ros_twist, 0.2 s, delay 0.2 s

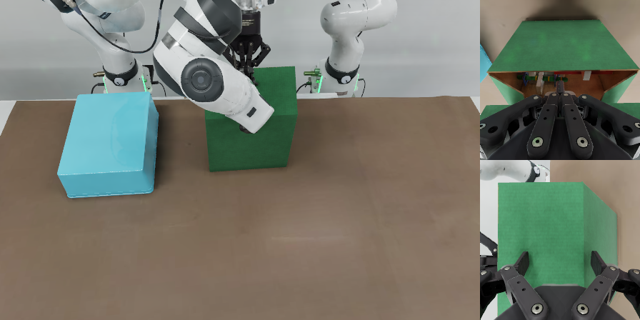R 417 44 255, -59 33 -73, 79 4 -62, 88. L 329 25 261, 38 2 -92, -4 100 1, 0. Camera 1052 -30 889, -59 4 -81, 4 100 2

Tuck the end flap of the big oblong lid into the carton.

right_twist: {linear: {x: -0.003, y: -0.003, z: -0.005}, angular: {x: 0.01, y: -0.16, z: 0.00}}
right_gripper: {position: 0.087}
left_twist: {linear: {x: -0.006, y: -0.001, z: -0.011}, angular: {x: 0.00, y: 0.00, z: 0.00}}
left_gripper: {position: 0.000}
